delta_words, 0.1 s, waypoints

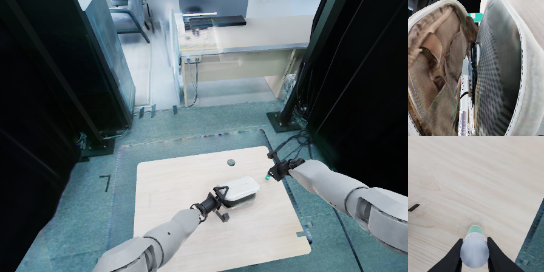R 358 946 511, -28 88 39, 82 1 57, 24. L 107 944 397, 74 20 64, -18 98 -10, 77. Base. Camera 1036, 0 78 62, 100 -1 0

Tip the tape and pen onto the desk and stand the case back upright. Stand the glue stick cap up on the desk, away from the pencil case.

R right 0 tipaway 0 close 10 L right 2 up 6 away 2 tipaway 7 cw 2 tipleft 4 close 10 B500500500
